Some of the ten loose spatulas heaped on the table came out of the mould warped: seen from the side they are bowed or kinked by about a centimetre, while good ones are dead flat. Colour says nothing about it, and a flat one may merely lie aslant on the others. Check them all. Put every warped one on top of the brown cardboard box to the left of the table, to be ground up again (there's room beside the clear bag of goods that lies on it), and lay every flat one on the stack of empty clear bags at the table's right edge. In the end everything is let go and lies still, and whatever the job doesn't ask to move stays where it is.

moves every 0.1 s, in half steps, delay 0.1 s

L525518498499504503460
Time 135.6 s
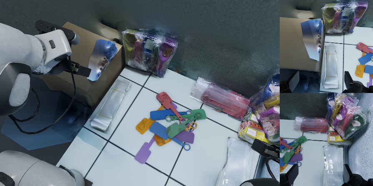C562 R592643280523586545590499457090e511602151 L447643348522587545591498460090e399602204

L549536494495508504460
L549534496495508504460
L565542497493508504468
L574546500493508504484
L582550500493510504491
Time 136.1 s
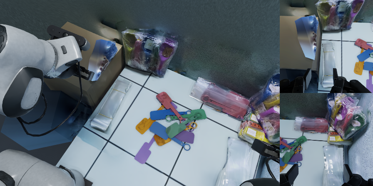C562 R592643280523586545590499457090e511602151 L453650346521589541590500455038e398600207

L588556498491512505500
L590560497491512505500
L590558497491512505500
L590558497491510505500
L590558497489510506500
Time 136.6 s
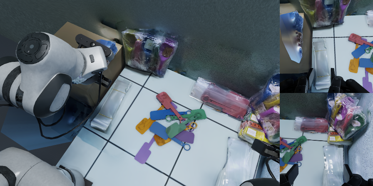C562 R592643280523586545590499457090e511602151 L469661345519592535585502448038e400591216

L590558497489510506500
L590556499489512506500
L593554500489512506500
L593550500489510506500
L596552502489510506500
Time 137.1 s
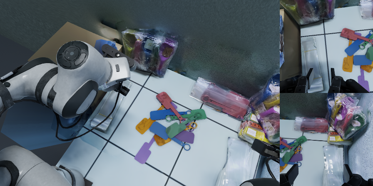C562 R592643280523586545590499457090e511602151 L482672343517594530581504442038e405584227

L597552501489510506500
L597552501489510504500
L597554501489512504500
L597556501489512504500
L596554502489510506500
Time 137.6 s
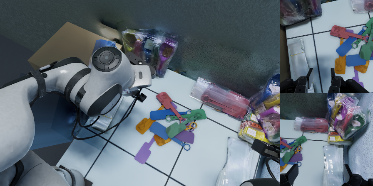C562 R592643280523586545590499457090e511602151 L497683342515596523576504435038e415577242

L597556501489510506500
L599556500489510506500
L597556501489510506500
L597558501491510505500
L596558503492512507500
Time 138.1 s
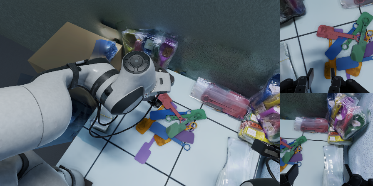C562 R592643280523586545590499457090e511602151 L511692340513598517571503430038e426575256

L592558505492512507500
L594558504492512509500
L595558506492512509500
L595558506494512508500
L594558504492512509500
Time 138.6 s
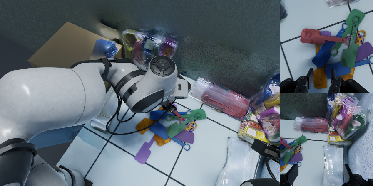C562 R592643280523586545590499457090e511602151 L526703338509599511565502424038e438576270

L594560504492512509500
L590558503492512509500
L590560503492510509500
L590560503493510511500
L589558502493510511500
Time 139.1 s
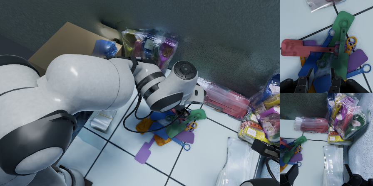C562 R592643280523586545590499457090e511602151 L542715337506600505559501419038e451584284

L587556502493512511500
L579550503492510509500
L570544506494508508500
L558536508496508508500
L545526508498506507500
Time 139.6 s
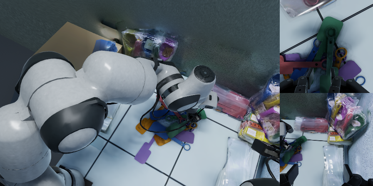C562 R592643280523586545590499457090e511602151 L553723336503600500554499416038e461591292

L537518509500504506500
L530514507502504506500
L526510508
L523510507
L522510508
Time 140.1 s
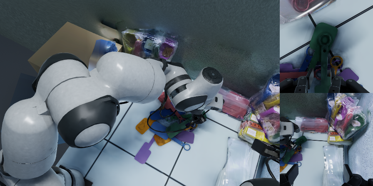C562 R592643280523586545590499457090e511602151 L558726336501600499552498415038e465595295

L522512508
L520510508
L514508510
L510504509
L506502511
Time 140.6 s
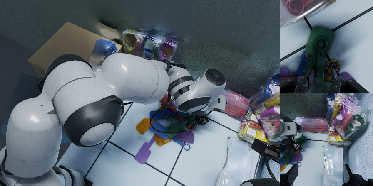C562 R592643280523586545590499457090e511602151 L561728335501600499552498415038e467597296

L504500511
L503498509
L504500505
hold
hold
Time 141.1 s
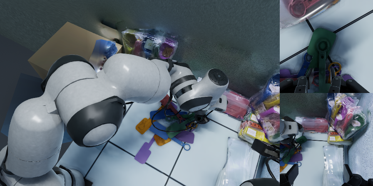C562 R592643280523586545590499457090e511602151 L561728336500600500552500415038e468598296

hold
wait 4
L501504502
L501510504
L502514506
L504518505
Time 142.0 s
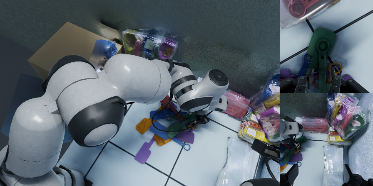C562 R592643280523586545590499457090e511602151 L561729337499600500553501415038e469599297

L506522506
L508520504
L509520503
L509520503
L509518503
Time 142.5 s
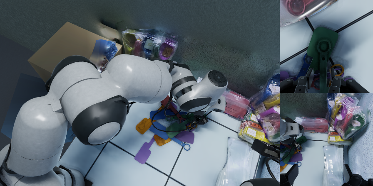C562 R592643280523586545590499457090e511602151 L561732337498600500552501415038e470600298

L509516503
L509514503
L509512503
L509512501
L507512502
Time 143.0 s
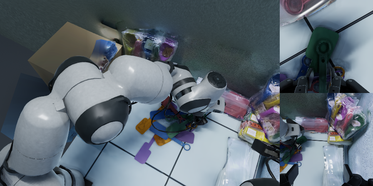C562 R592643280523586545590499457090e511602151 L561734337498600500552501415038e471601298

L507512502
L507512502
L507512502
L507512502
L507514502
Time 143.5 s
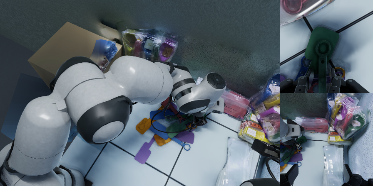C562 R592643280523586545590499457090e511602151 L561735337498600500552501415038e471602299

L507514502
L507516502
L507516502
L507518502
L507520502
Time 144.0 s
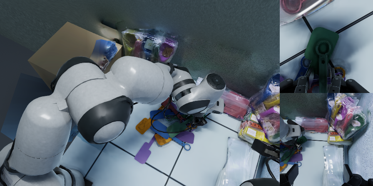C562 R592643280523586545590499457090e511602151 L561736337498600500552501415038e471602299

L507524502
L506526500
L506530500
L504532501
L500500500500500500500
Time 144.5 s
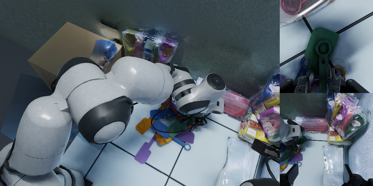C562 R592643280523586545590499457090e511602151 L561736337498600500552501415038e472603299

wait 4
L497498499
L497498499500500500462
L497498499500500500462
L497498499500500500464
L497500497500500500481
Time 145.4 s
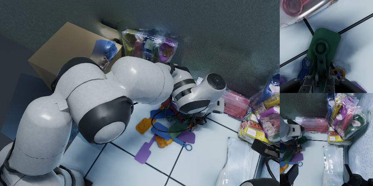C562 R592643280523586545590499457090e511602151 L562736338499600501552501415015e472602299

L497500497500500500485
L497500497500500500485
L497500497500500500485
L497500497
L497500497
L497500497
L497500497
L497490497
L497480497
L497446497
L497412497
L497380497
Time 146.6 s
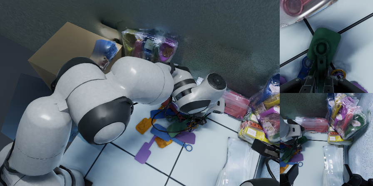C562 R592643280523586545590499457090e511602151 L561733338498600501552502415015e470601297

L498360494
L499366492
L499380492
L499422492493502498490
L502456493493504498490
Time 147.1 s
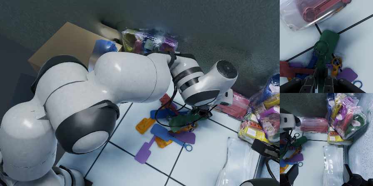C562 R592643280523586545590499457090e511602151 L561712338497600504554505416015e465593292

L504482494492504496490
L506494494492506496490
L506496494492506496490
L506496494492506496490
L505496496493504498490
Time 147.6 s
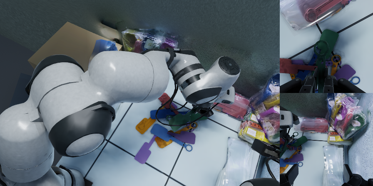C562 R592643280523586545590499457090e511602151 L561710338498600502553503415015e464592291

L504496501
L504498501
L507498502
L506498500
L506500500
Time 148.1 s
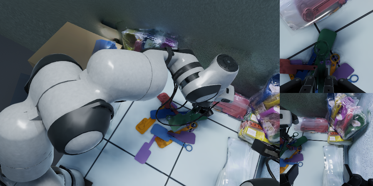C562 R592643280523586545590499457090e511602151 L561709337498600500552501415015e463592292

L504502501
L503504503
L503504501
hold
hold
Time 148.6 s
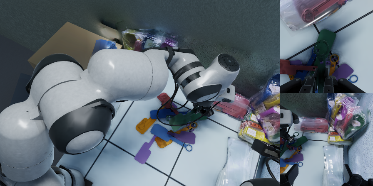C562 R592643280523586545590499457090e511602151 L561710337498600500552501415015e463592292

hold
hold
hold
R490514514498496501486 L475488513502496499490
R480528530496490499486 L450476527499494498490
R480528530496490499487 L450476527499494498490
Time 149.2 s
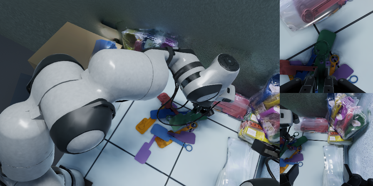C562 R592644280522587545590499457075e511602151 L561710338498600500553501415015e463592292

R474538542494486500500 L427466535501492497490
R470542550492484501500 L415460535502492499490
R468548555492484501500 L403458533502492499490
R464552563491482499500 L397454533502492499490
R463554565490480501500 L393454534501490497490
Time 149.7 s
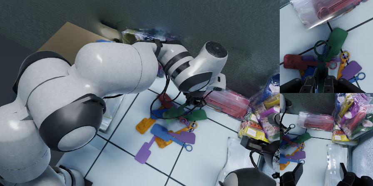C562 R587651287520589542593496465076e516598154 L551704347499600499557499418015e457588291

R462554563490480501500 L394456531501490497490
R462554563490480501500 L393458532501490497490
R462552563492480501500 L393458532502490499490
R464550563492480503500 L396460531502490499490
R462550563491480503500 L398458530500490500490
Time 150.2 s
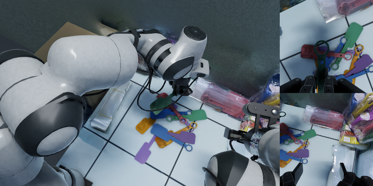C562 R580661296516591539597493475076e523590161 L535697355501600498563498422015e449583287

R462552563491480503500 L398458530499490498490
R463548565491480503500 L400460529499492498490
R462546570490480501500 L401460531501490497490
R463546572490480501500 L399460532501490497490
R463544572491482503500 L402460529501490497490
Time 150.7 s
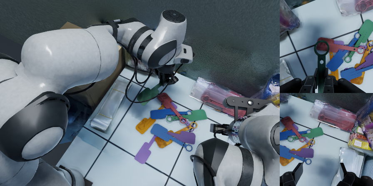C562 R574671304512593535599492486076e529583171 L521690364502600497567497426015e443580284

R463546572491480503500 L402460529501490497490
R463548572491480503500 L402460529501490497490
R463548572491480503500 L403462526501490497490
R463548572491480503500 L404462528499490498490
R461550572491480503500 L402462529499490498490
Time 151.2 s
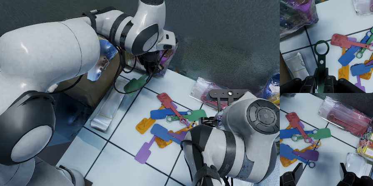C562 R567680313509595530600491497076e534577185 L506684372503600497571496430015e437578281

R461548572491482503500 L406464528499490498490
R461550572491482503500 L407464531501490497490
R461552572491480503500 L408466533501490497490
R461550572491480503500 L410468533501490497490
R461552572490480501500 L408472535499490496490
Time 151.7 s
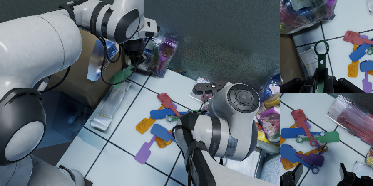C562 R560690324506597524599492510076e538575202 L489678380504600497576495435015e433577280

R461552572490482501500 L407478538499490496490
R461552572492482501500 L410482539499490496490
R464552573492480501500 L408488541499490498490
R465554573492480501500 L408490541499490498490
R467552570491480499500 L413494542499490498490
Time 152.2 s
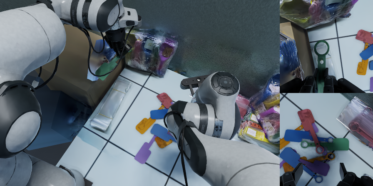C562 R553698332503598520598493519076e541575217 L474675387505600496579494439015e431577281

R467554572491480499500 L413498544499488496490
R467554572491478499500 L413500548499488496490
R467554570491478499500 L414504550499490496490
R467554570489478499500 L412504553497490499490
R467554570489480498500 L412504553497490499490
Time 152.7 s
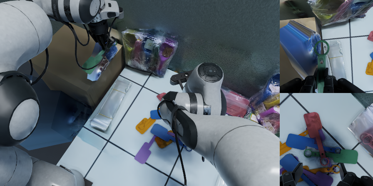C562 R547707342501599515595495530076e543579232 L458674395507600497583492445015e428578283

R467554566489480498500 L417504553497490499490
R467554566487480498500 L415502554497490497490
R467554564487478498500 L413502555499492498490
R469552563487480498500 L412502553499492498490
R467554564487480498500 L410506553
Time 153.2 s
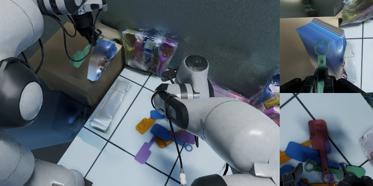C562 R541716351499600509592497540076e544586246 L443674404508600496586491449015e427580290

R465554565487478498500 L410510553
R467554564489478498500 L414514552
R469552563489480498500 L424536549
R470552561489480498500 L432558544
R471548558489482498500 L441570539
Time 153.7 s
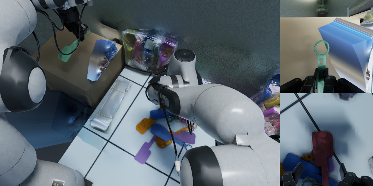C562 R534726360499600504587499549076e544594258 L428678412509600496586490450015e425583297

R477538550491486499500 L454578532
R482530542495490497500 L465574529
R488522534497494497500 L474564522
R492514526497494497500 L479552518
R494510521497496497500 L479542513
